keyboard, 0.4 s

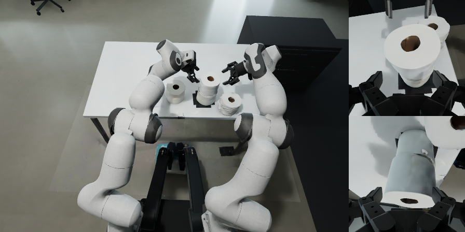R 328 879 851, -67 73 13, -5 13 -99, 84. L 167 873 859, 67 74 8, -3 13 -99, 85. Camera 1096, 2 84 54, 100 -2 0

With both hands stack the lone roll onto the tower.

R> a46 r23 s9 i1 e6 l3 x1 L> a43 r22 w4 i2 e2 j2
